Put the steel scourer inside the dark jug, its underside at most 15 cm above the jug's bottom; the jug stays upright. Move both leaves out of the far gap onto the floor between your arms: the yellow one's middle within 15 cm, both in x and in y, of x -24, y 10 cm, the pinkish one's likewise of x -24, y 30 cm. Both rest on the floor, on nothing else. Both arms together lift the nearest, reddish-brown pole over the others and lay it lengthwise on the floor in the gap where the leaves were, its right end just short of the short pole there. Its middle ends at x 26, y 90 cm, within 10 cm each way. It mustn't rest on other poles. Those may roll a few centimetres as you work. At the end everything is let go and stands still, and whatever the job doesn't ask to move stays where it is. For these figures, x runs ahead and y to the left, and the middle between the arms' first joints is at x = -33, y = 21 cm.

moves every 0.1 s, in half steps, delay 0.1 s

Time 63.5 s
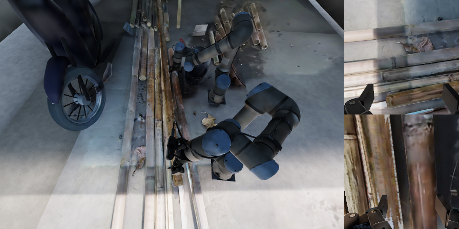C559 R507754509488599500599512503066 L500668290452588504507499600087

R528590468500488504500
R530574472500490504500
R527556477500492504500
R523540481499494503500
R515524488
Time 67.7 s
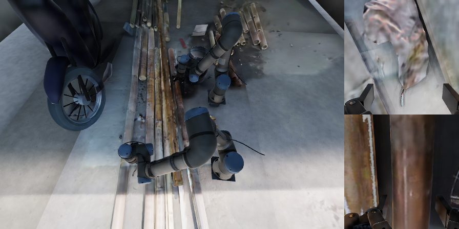C559 R515773502484599498598516512066 L435777307500600500595500470087

L499518498
L499518498
L499518498501502502500
L499522498
L500524500
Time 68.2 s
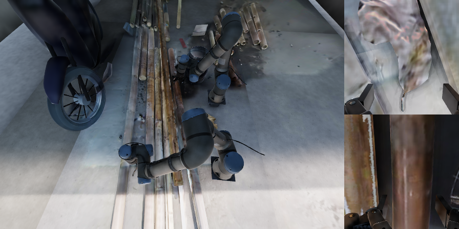C559 R515773502484599498598516512066 L435781306500600500595500469087

L500520500
L500520500
L502520499
L502524499
L502524499
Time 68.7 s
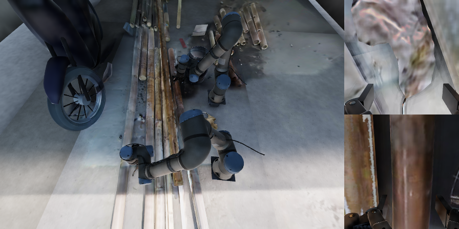C559 R515773502484599498598516512066 L435786306500600500595500469087

L502518499
L502518499
L502518499
L500520500
L502516499
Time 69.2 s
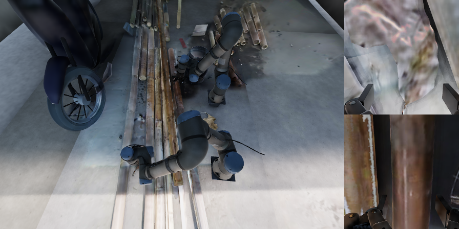C559 R515773502484599498598516512066 L435790306500600500595500469087

L502516499
L502514499
L502512499
L502510499
L500510500
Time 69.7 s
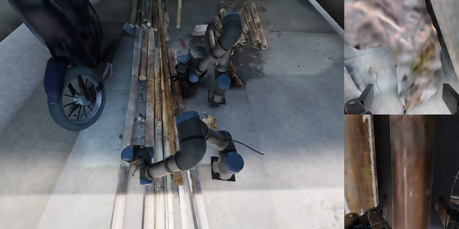C559 R515773502484599498598516512066 L435792306500600500595500469087

L500510500
L500510500
L499508498
L500508500
L500506500
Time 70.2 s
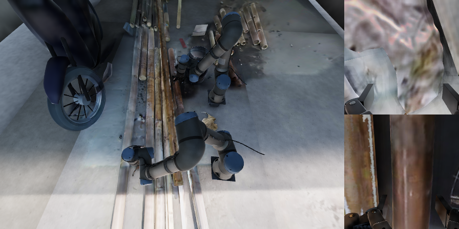C559 R515773502484599498598516512066 L435794306500600500595500469087

L500506500
L502506499
L500506500
L500506500
L500508500
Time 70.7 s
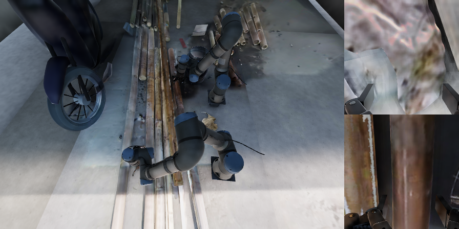C559 R515773502484599498598516512066 L435795306500600500595500469087

L499506498
L500506500
L500506500
L500504500
hold
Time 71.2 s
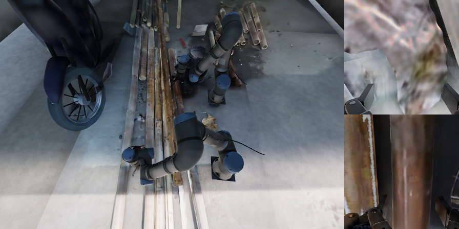C559 R515773502484599498598516512066 L435797306500600500595500469087

hold
hold
hold
L506502498500502500460
L509502496500502500460
L513500495500502500460
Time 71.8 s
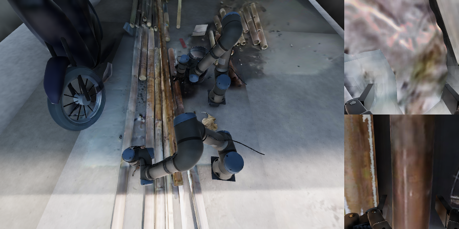C559 R515773502484599498598516512066 L436797306500600500595500468079

L510496494500500500460
L507496495500500500460
L501496497500500500460
L500496500500500500460
hold
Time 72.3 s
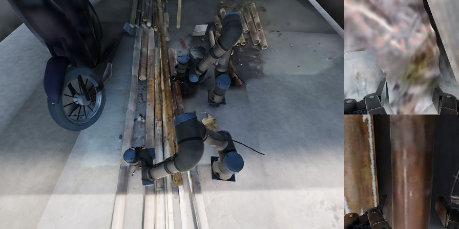C559 R515773502484599498598516512066 L437797306500600500595500468059

L497496499
L497496499
L495470498
L491446499
L493408498
L498392501
L522378502
L540378504
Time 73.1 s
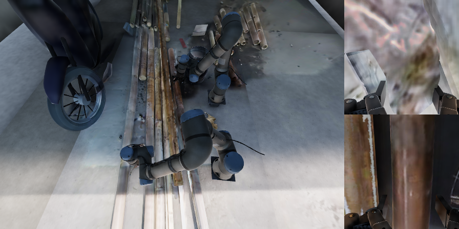C559 R515773502484599498598516512066 L437778305500600500595500468059

L564386505
L570390505
L568404504
L562412504
L537448501
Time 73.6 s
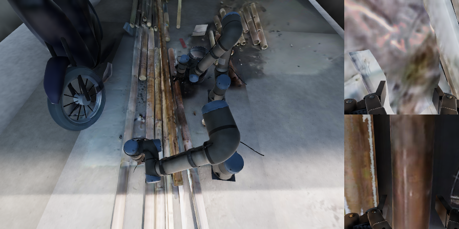C559 R515773502484599498598516512066 L450756307500600500595500468059

L517478500
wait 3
L505504507
L517504528500498500490
L535506559500494500490
L558506589500492500490
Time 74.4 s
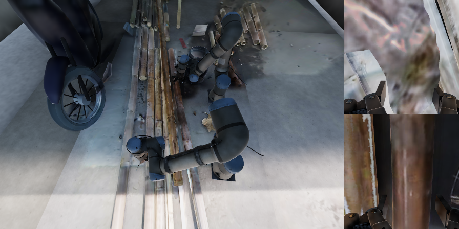C559 R515773502484599498598516512066 L456752311500600500595500469059

L579508611500488500490
L600512629500488500490
L621514638500484500490
L643518640500484500490
L662520633500482500490
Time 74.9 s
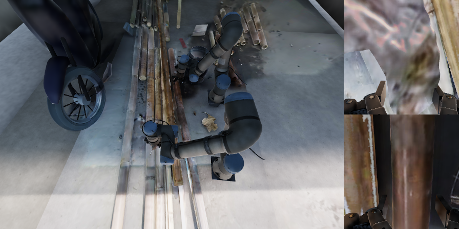C559 R515773502484599498598516512066 L479755339501600500598499480059

L678524625500482500490
L690528610500482500490
L696530592500482500490
L696532571501482502490
L693532551501482502490
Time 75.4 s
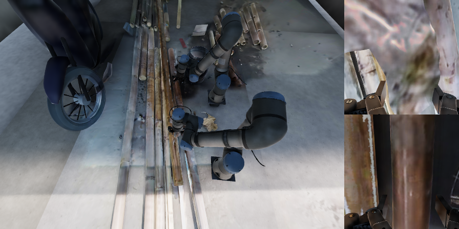C559 R515773502484599498598516512066 L517761361501600500600499492059

L684532533500482500490
L671530516500484500490
L651530502500486500490
L630528493500488500490
L605524488500490500490
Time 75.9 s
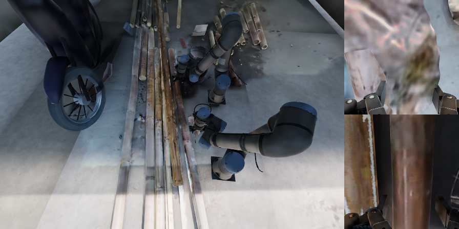C559 R515773502484599498598516512066 L555768366500600500600500505059

L577516488500492500490
L548510490
L520504497
L506502500
hold
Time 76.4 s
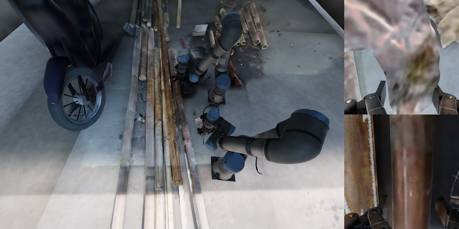C559 R515773502484599498598516512066 L569771364500600500600500509059

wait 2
L500512500
L500524500
L502532499
L502532499
L502532499
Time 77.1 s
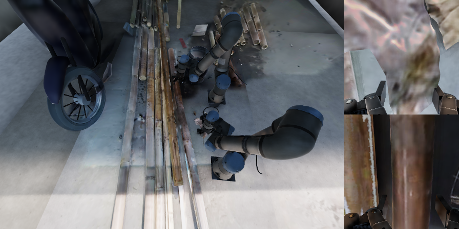C559 R515773502484599498598516512066 L569776364500600500600500509059

L500532500
L500532500
L500532500
L501530497
L501528497
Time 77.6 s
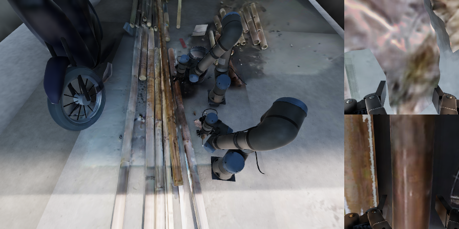C559 R515773502484599498598516512066 L569783364500600500600500509059

L502526499
L500526500
L500522500
L502520499
L502518499
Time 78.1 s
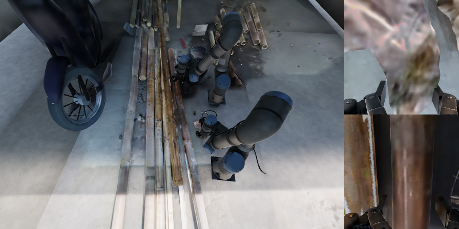C559 R515773502484599498598516512066 L569788364500600500600500509059

L502518499
L500516500
L500514500
L500512500
L500510500
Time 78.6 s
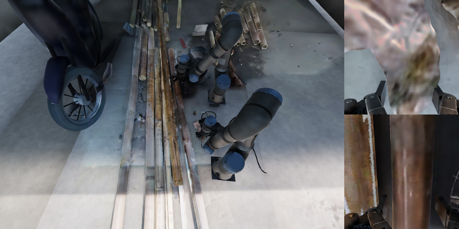C559 R515773502484599498598516512066 L569791364500600500600500509059

L500510500
L500508500
L502508499
L502508499
L502508499
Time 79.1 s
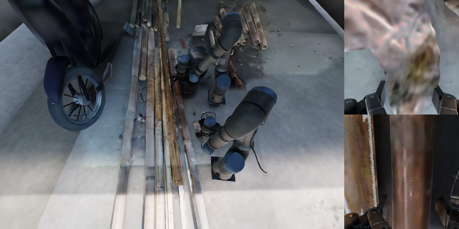C559 R515773502484599498598516512066 L569793364500600500600500509059

L500506500
L500506500
L500506500
L500506500
L500506500
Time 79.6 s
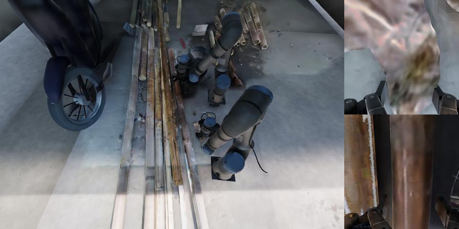C559 R515773502484599498598516512066 L569794364500600500600500509059

L502506499
L502506499
L502506499
L500506500
L500506500
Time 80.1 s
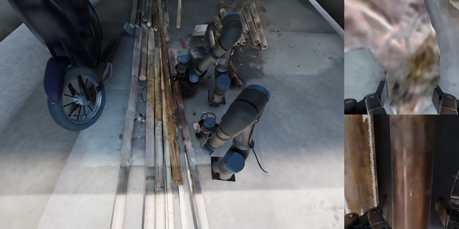C559 R515773502484599498598516512066 L569796364500600500600500509059

hold
hold
hold
hold
L500500500500500500529
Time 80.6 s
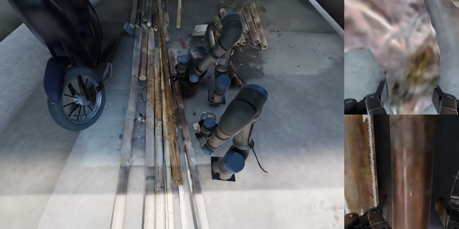C559 R515773502484599498598516512066 L569796364500600500600500509059

L500500500500500500529
L500500500500500500529
L500498500500500500522
L500480500500500500509
L500462500
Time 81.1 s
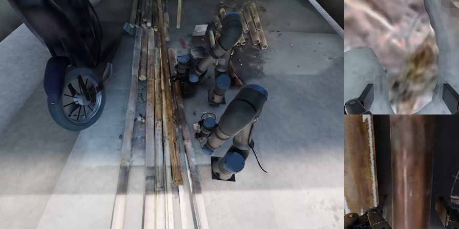C559 R515773502484599498598516512066 L569796364501600500600499509087

L498432501
L498416501
L496394501
L497386503
L497378503
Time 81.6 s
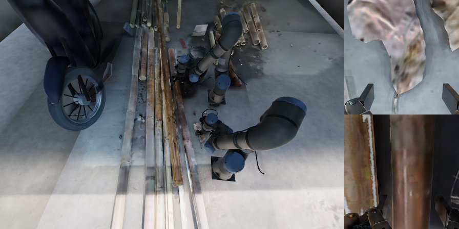C559 R515773502484599498598516512066 L569779364501600500600499509087

L498380501
L498390501
L498402501
L498442501
L498474501
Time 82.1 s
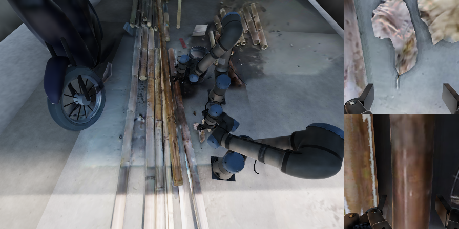C559 R515773502484599498598516512066 L569754364501600500600499509087

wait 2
L490504497
L463518486
L428536470500498500500
L399554449500496500500
L386562430500494500500
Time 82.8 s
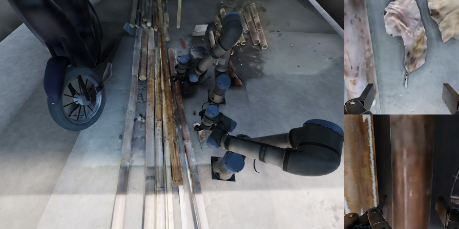C559 R515773502484599498598516512066 L560757361500600500600500510087

L386566415
L397564404500496500500
L419556405500496500500
L441544418
L466528444
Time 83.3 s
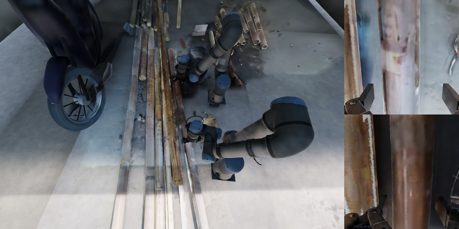C559 R515773502484599498598516512066 L538771342500600500599500513087

L486514475
L498504494
hold
hold
hold
R502508499500498500521 L504508500
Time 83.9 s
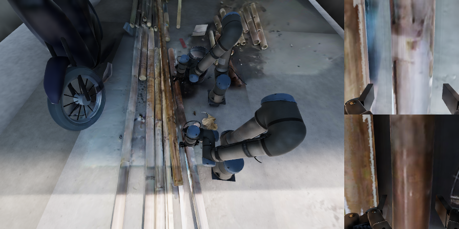C559 R515773502484599498598516512066 L535773337500600500599500514087

R502516499501498502521 L508514499500498500500
R504522499501498502520 L513520499
R503522501501500502508 L511520500500496500500
R503516501 L508514499
R501516502 L506514498
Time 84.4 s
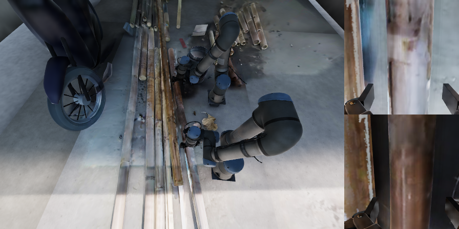C559 R515777502483599498598517513087 L537777337500600500599500515087

R500516500 L504516499
R500522500 L504522500
R500522500 L506522500
R500516500 L506514500
R500516500 L504514499
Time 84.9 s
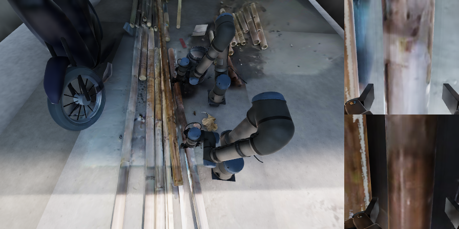C559 R515781502483599498598517513087 L538781337500600500599500516087

R498518501 L500516500
R498524501 L500524500
R496522500 L500522500
R497514499 L502516499
R497514499 L502514499
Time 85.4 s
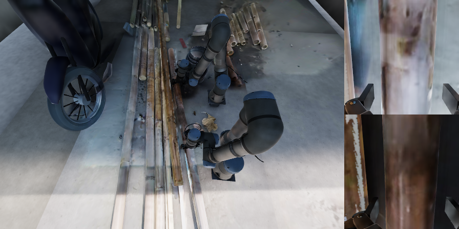C559 R514785502483599498598517513087 L538785337500600500599500516087

R498512501 L500514500
R498516501 L500516500
R498514501 L500514500
R496514501 L502514499
R496512501 L500512500
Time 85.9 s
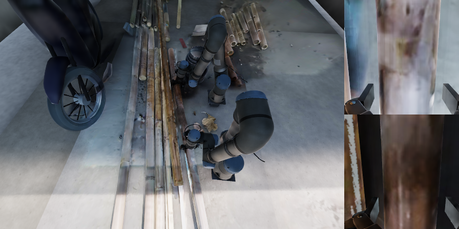C559 R514788502483599498598517513087 L538788337500600500599500516087

R496510501 L500510500
R498508501 L500508500
R498508501 L500508500
R498508501 L500508500
R498508501 L500508500
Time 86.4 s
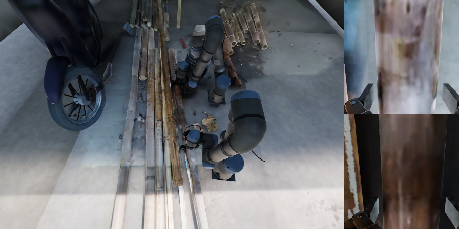C559 R514790502483599498598517513087 L538790337500600500599500516087

R497506499 L500508500
R497506499 L500508500
R497506499 L500506500
R498506501 L502506499
R498504501 L502506499
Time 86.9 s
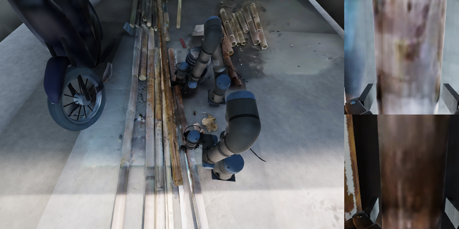C559 R513792501483599498598517513087 L538791337500600500599500516087

R496504501 L500506500
R496504501 L500506500
R498506501 L500506500
R498506501 L500506500
R498506501 L500506500
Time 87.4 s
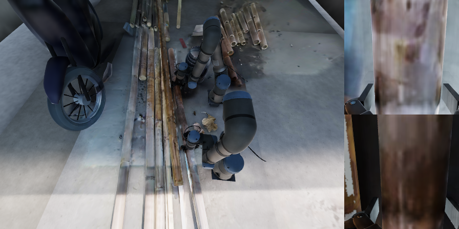C559 R513793501483599498598517513087 L538793337500600500599500516087

R498506501 L500504500
hold
hold
hold
hold
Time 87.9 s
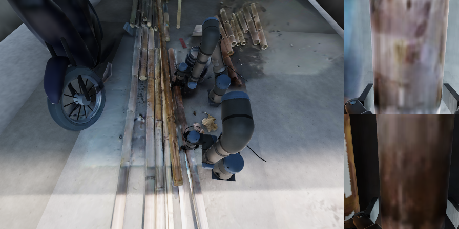C559 R513794501483599498598517513087 L538793337500600500599500516087

R500492500498498501460 L500494500500498500460
R500486500498498501460 L500488500500498500460
R500482500500500500460 L498484501500500500460
R500500500500500500500 L500500500500500500460
R500500500500500500504 L500500500500500500460
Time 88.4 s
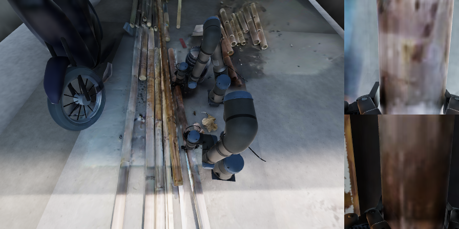C559 R514793501484599497598516513068 L539793337501600500599499516072

R498502501 L500496500500500500460
R502492499 L496492500
R500494500 L491488499
R500496500 L494506500
L494506500
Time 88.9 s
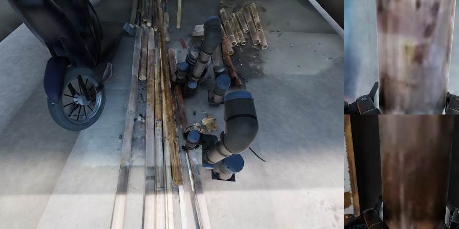C559 R514792501484599497598517513071 L539792337501600500599499516072

L496506500
hold
hold
R500500500500500500460 L496498500
R500500500500500500460 L496498500
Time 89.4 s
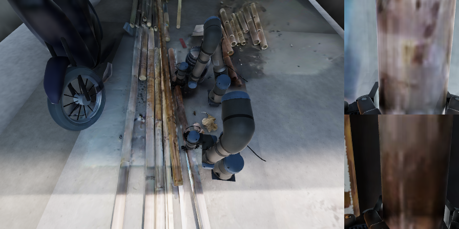C559 R514792501484599497598517513070 L539793337501600500599499516072

R500500500500500500460
R502500499500500500460
R502500499500500500460
R502500499500500500460
hold
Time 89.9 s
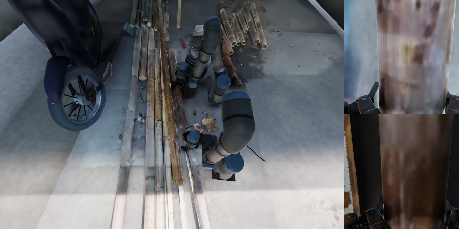C559 R514792501483599497598517513067 L538793336501600500599499516072

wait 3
R500496500 L498496501
R500492500 L500494500
R500484500 L500488500
R500480500 L503486501
R498482501 L503488501
R498482501 L501486502
R498482501 L501484502
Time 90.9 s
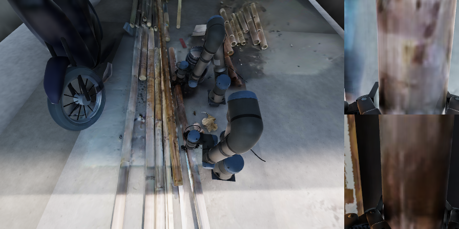C559 R514789501484599497598517513067 L538791336500600500599500516072

R498476501 L501478502
R498480501 L503482501
R498480501 L503482501
R498480501 L503482501
R498476501 L501478502
